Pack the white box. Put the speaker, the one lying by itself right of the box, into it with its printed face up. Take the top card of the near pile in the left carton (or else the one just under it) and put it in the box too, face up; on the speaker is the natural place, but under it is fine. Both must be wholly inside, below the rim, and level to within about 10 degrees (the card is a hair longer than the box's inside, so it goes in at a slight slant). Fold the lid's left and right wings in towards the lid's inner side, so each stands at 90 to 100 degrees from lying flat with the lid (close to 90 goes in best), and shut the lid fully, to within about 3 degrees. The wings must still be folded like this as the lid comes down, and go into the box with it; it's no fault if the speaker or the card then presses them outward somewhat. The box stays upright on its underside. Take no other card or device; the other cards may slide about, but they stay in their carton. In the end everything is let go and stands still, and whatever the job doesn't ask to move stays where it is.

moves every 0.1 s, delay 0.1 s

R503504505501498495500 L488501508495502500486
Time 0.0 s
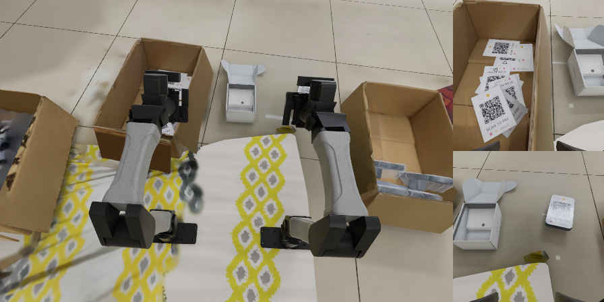C561 R564665369502566575600502495073 L462666373506565576600500492072

R506508510501497489500 L476501515490503499486
R510515512501496484500 L467507523486505499473
R512524511498496481500 L466517524483508499486
R512532508495496481500 L472520522483510499489
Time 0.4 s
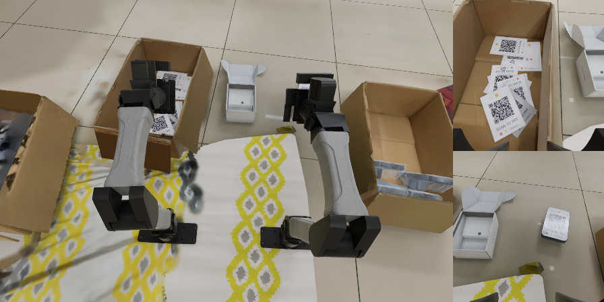C561 R566663374507558581600492498073 L452665379506573568600499493029

R513535508494496481494 L475524521485510499491
R514534509494495480494 L476528521486509499482
R513532508494496481500 L477531518486508500493
R512533508494495480500 L479539514487507500496
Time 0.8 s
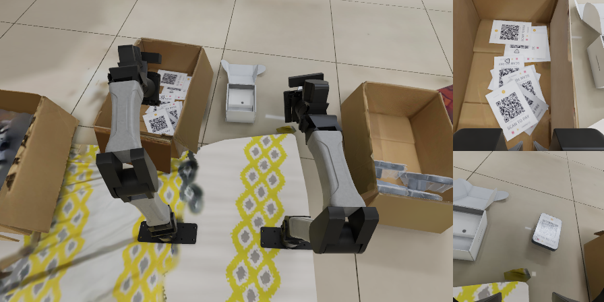C561 R570667378513556582597475501066 L443671386510583555599497487022

R512534509495495479500 L482544511488506501490
R512534507494496480500 L485542508489504500500
R513535506493496480496 L487545507490503501500
R513535507494495479500 L487548507491502501495
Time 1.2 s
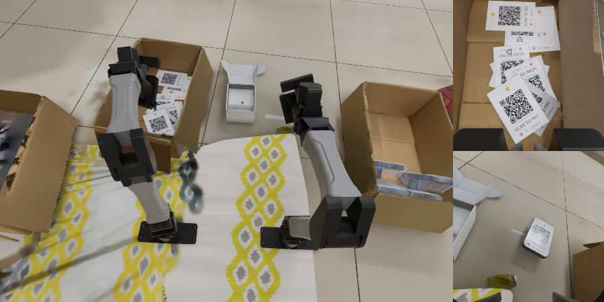C561 R573671384520550584590457504063 L438682391510588547599497484009

R512533506494496481500 L488545504491501502495
R512536506493495478500 L487554498488501502494
R513537509493495476500 L486561496486500502500
R510534504492496481500 L488553494487500501500
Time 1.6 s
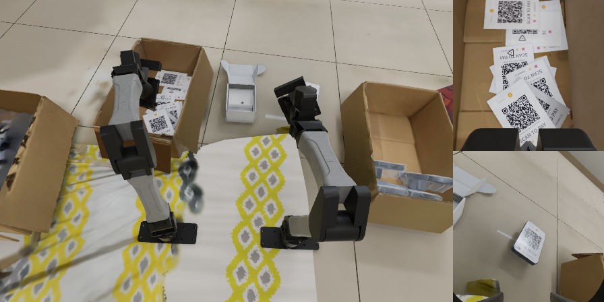C561 R577675389525544586580440507060 L436692395509589544598498483000

R511537504491496479496 L492540490489500500500
R513534508494495477500 L494527490492500500500
R514538510494494474495 L496521491493500500500
R515544508492494472500 L496521491493500500500
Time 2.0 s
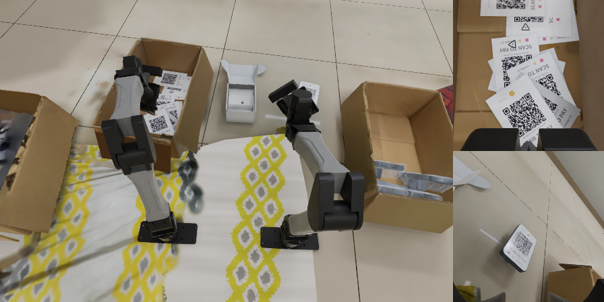C561 R580678394529536589568427507055 L435695394509591541598498483000

R516545508491494472500 L496521491493500500500
R516543509491494471500 L497520491494500500500
R516542509491494471495 L498515493495500500500
R519542508492495471495 L499507497
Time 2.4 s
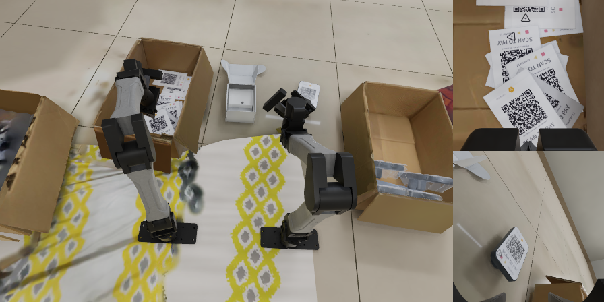C561 R582684401530525592547412509053 L434700392509593536598497483000

R520543508491495471494
R519544509491495471500
R516546512490495476500
R513547513490495481500
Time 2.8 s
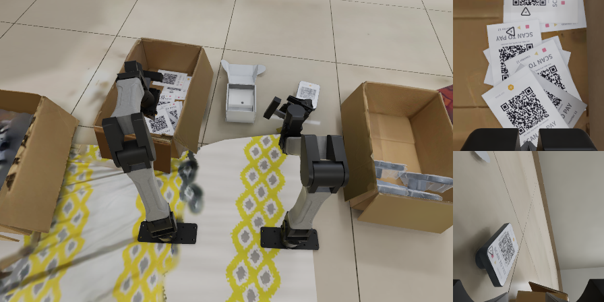C561 R588691406533516593523403508048 L434700392509593536598497483000

R510541514491496486500
R507528513494497490500
R505518513497497493500
R505516512497498496500
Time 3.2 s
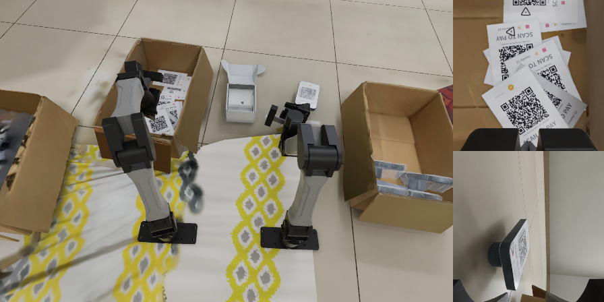C561 R591699410532517593512402514048 L434700392509593536598497483000

R505520510496499497500
R505521508496499498500
R505521506496499498500
R505520505496499499500
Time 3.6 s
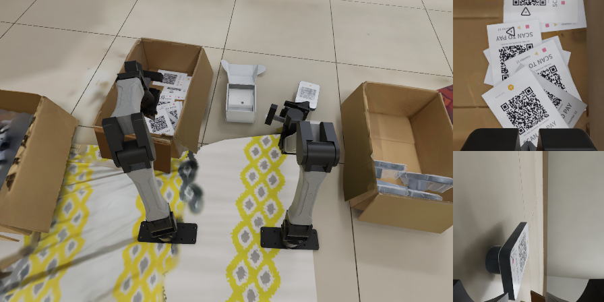C561 R591701413532517593510402514048 L434700392509593536598497483000

R505519506497499499500
R505518505497500499500
R504518503496500499500
R503516501496500499500
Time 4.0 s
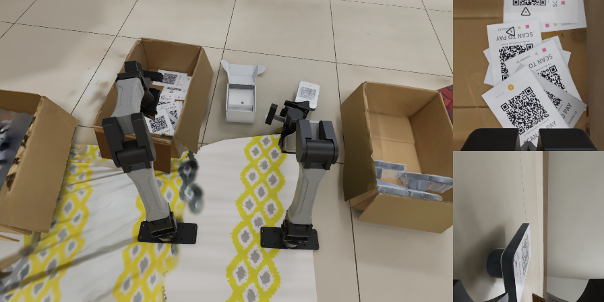C561 R592703415532516593510402514048 L434700392509593536598497483000

R504514500497500499500
R504515499496500499500
R504516499496500499500
R503516499496500499500
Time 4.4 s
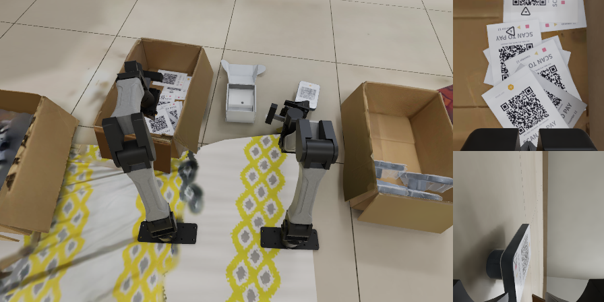C561 R592703416532516593510402514048 L434700392509593536598497483000

R503514499497499499500
R501507499
R500502499
hold
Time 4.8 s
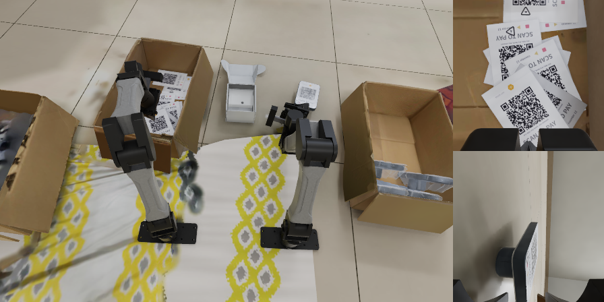C561 R593706415532519593509402516048 L434700392509593536598497483000

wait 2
R500502499
R500502498
R500502498
R500502498
R500503498
R500502498
R501508501 L492503509
R502513503 L485507517501500502500
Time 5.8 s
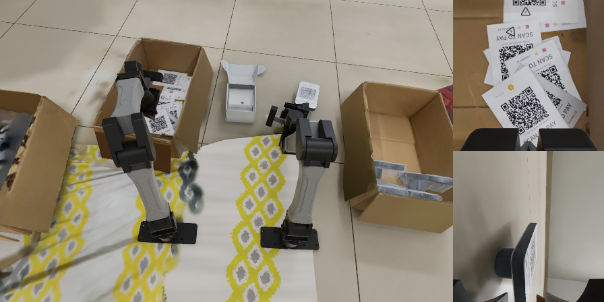C561 R593707415531518593509402516048 L433699394508593537598498483000

R504512510 L477513523
R506507517 L474519523500500503500
R506495524 L473520524500501504500
R506489527 L474518524500501504500
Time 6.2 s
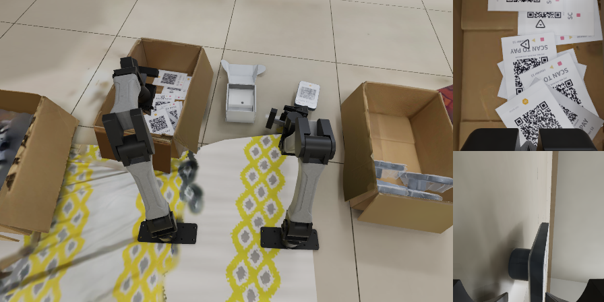C561 R594712418532521593510402519048 L427703401506592538599500484000

R504491520 L474517526500501504500
R502495512 L474517525500501504500
R501497507 L475519522499501503500
R501497506 L477521519499501503500
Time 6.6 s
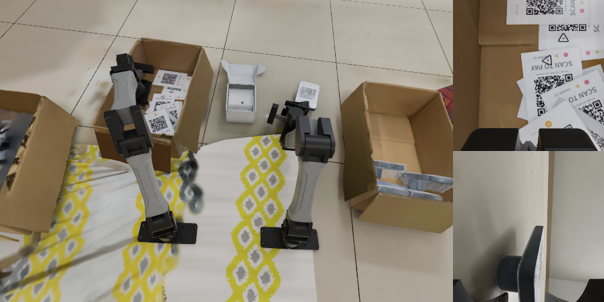C561 R595710421531520593510402517048 L419707411503592540599504484000

R501496506501500500460 L484521512
R501496506501500500460 L491521505
R501496505501501500468 L496520501
R500499502500500500481 L497521501
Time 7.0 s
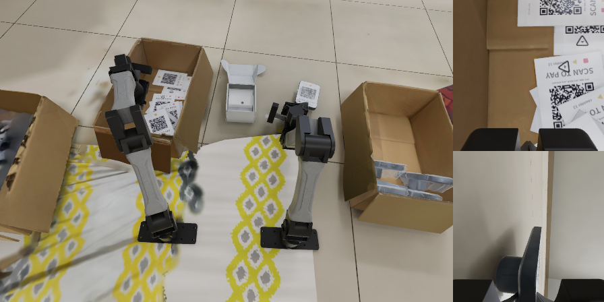C561 R595710422531519593509402517019 L415711414501591541598506484000

R500488502503500499481 L498525497
R500476501506500499481 L500530493495501499500
R500462501505500499490 L500526493495501499500
R500447501505500499490 L500522493496501499500
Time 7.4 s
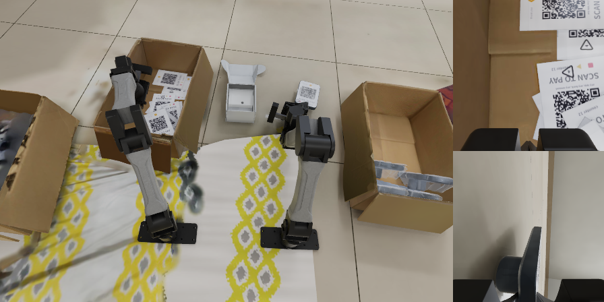C561 R595709422531521593509402519019 L415713416501591542598507483000

R500439501506501499490 L500521493496501499500
R500426502510501499490 L500520493496501499500
R499415503512500498490 L500518493496501499500
R499418505514500498490 L500518493496500499500
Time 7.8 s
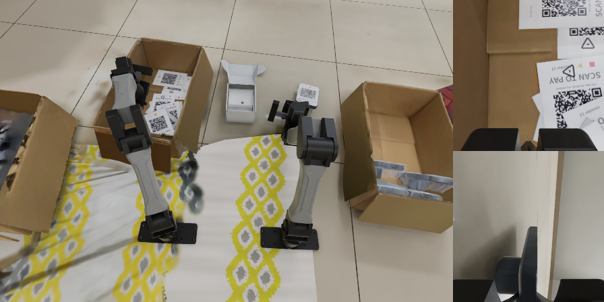C561 R595704421531527591510404525018 L415715415501591541598507483000

R499425507516500498490 L500515494496500499500
R499428506514500498490 L500511496
R492426502511500498490 L501505493497500500500
R492428501512500498490 L501501494
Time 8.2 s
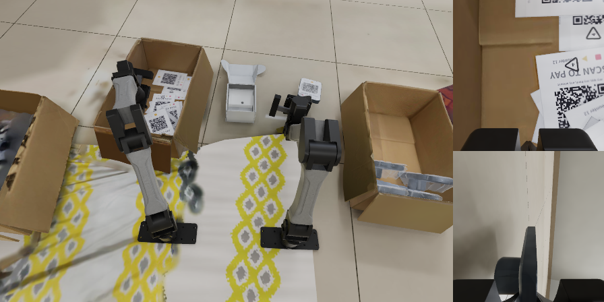C561 R595700421531528591510404526018 L415718413502593538598505482000

R494427503516500498490 L500498496
R489420502516500498490 L500498492497500501500
R489429501514499498490 L500498491497500501500
R485424500513499498490 L500498488496500501500
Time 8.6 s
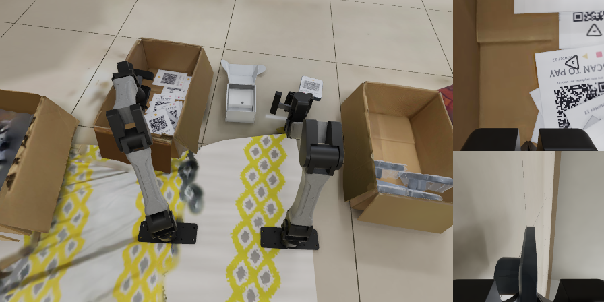C561 R594693421530526592509403525018 L415718413502593538598505482000

R489429501514500498490 L500498488496500501500
R478430498514499498490 L499498484495499502500
R467431494514498498490 L498498480494499502500
R458432491513497498490 L496498476492499502500
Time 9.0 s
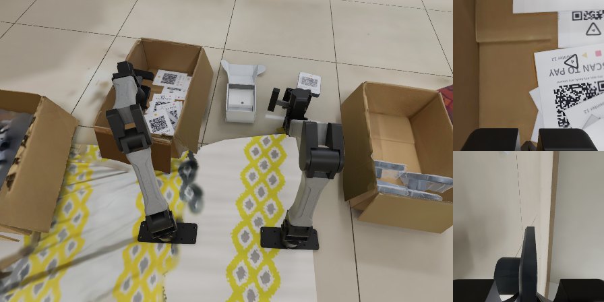C561 R589688422528525592508403524018 L415718413502593538598506482000

R453438488512496499490 L495498475492498502500
R456448485511497499490 L494498473492498502500
R459458482509498499490 L494498471492498502500
R473466482508500500490 L494498475493498501500
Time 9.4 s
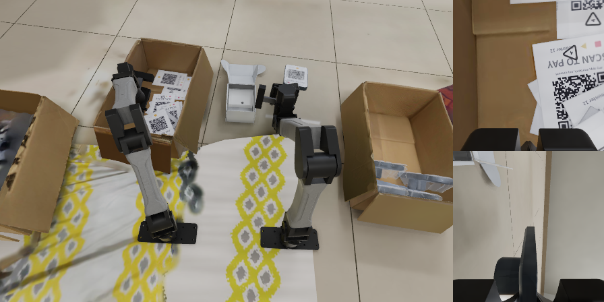C561 R572680421521521595505402521018 L415718409501594535598506481000

R473468482507500500490 L494498475494498501500
R470466481508500500490 L494498475494497501500
R465464479509500500490 L495498472493497501500
R471463482509500501490 L495498476494497502500
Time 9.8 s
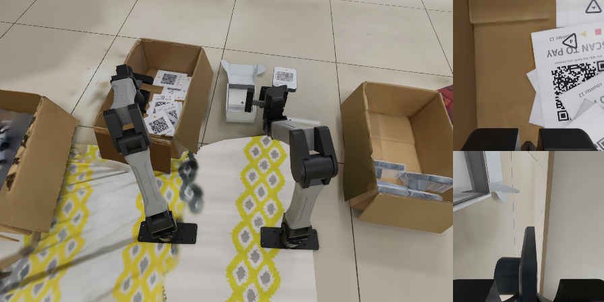C561 R561681419518523596502403523018 L414719406501595533598505481000

R470463482509499502490 L495498475493498502500
R470463481509499502490 L496498474493498501500
R467464480508500502490 L497498473493498501500
R474466482508500502490 L497498475493498501500
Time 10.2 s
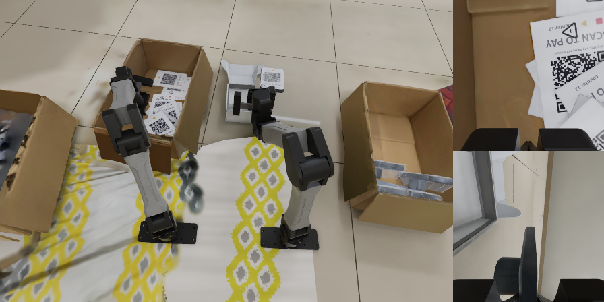C561 R547680416512522597500403523018 L414719402501595530598505481000

R472466482508500503490 L498498475493498499500
R470465482508500503490 L500498475493498497500
R467465482508500503490 L501498472492498495500
R474464485509500504490 L501498476493498496500
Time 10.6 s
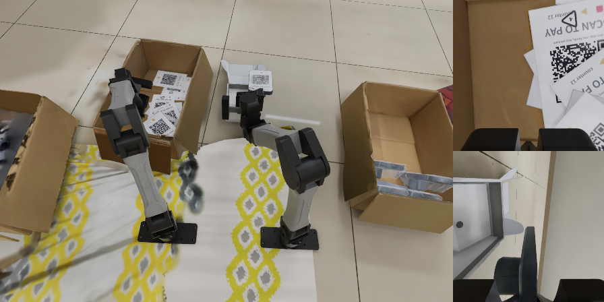C561 R537681413509523597497403524018 L414719399502596527598503481000

R473469487509500504490 L505498477494498494500
R472476488509500504490 L509498477494499493500
R474480489508501504490 L511498476494499492500
R480497491507501504490 L517498479494499491500
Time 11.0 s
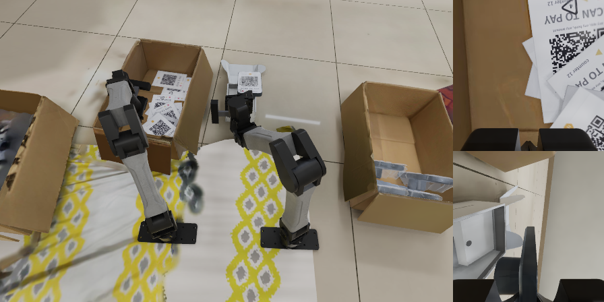C561 R526680410504520598497402520018 L414719395506597524598498482000

R488512494505502503490 L522497481494499490500
R498510496504503502490 L521497484495499491500
R503505494502504501490 L518497487497499492500
R504496493503503502490 L517497489497498493500
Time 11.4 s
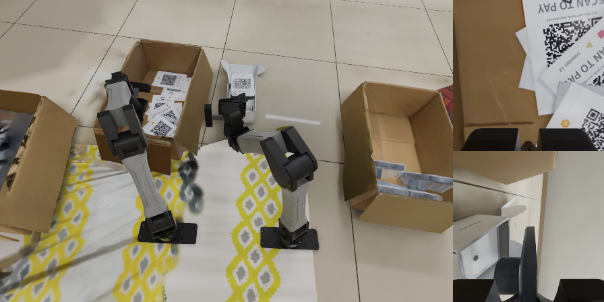C561 R524686410504519598497402519018 L416719393508597521598496481000

R503489494504503503490 L513491490497498493500
R502489494504503502490 L510485491497498493500
R502489494503502502490 L512479494499497493500
R501490494503502502490 L507473506504495495500
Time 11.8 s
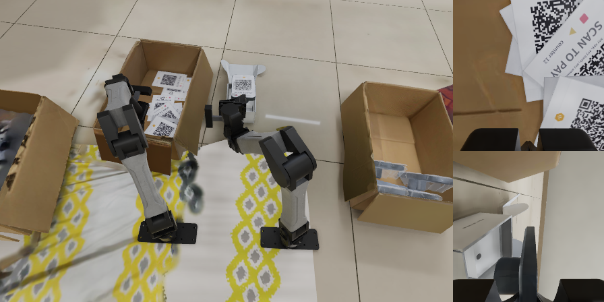C561 R524685410505518598498402518018 L419718387514598513598488482000

R500490495502501502490 L508470508505495496500
R500489497503500502490 L508470510506494496500
R500488499503500502490 L508472509506495497500
R501488499 L508471509506495497500
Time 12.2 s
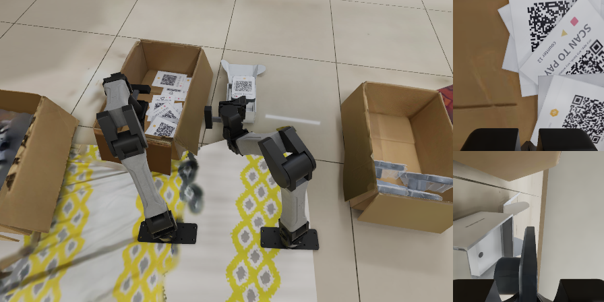C561 R524685409506517598499402517018 L420716387517598513598485486000

R501490500 L508470509506495498500
R500492500 L507468510507495498500
R500497500 L508468510507496498500
L507469510508496499500
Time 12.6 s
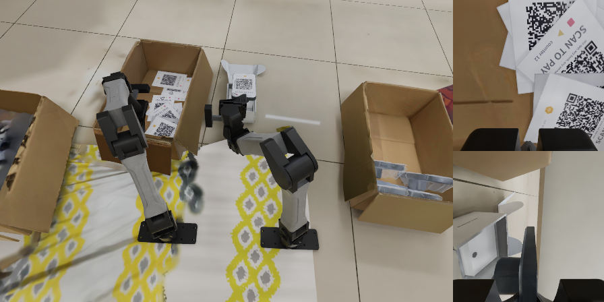C561 R524683409506516599500401516018 L422714386519597512598482489000

L505470511508497499500
L505470509507498500500
L504471510508498500500
L504471510508498500500
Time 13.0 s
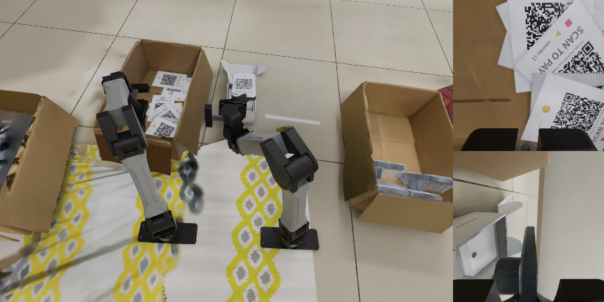C561 R524683409506516599500401516018 L422714386520597512598481490000

L504471510508498500500
L503473510507498501500
L502480507506499501500
L501491503
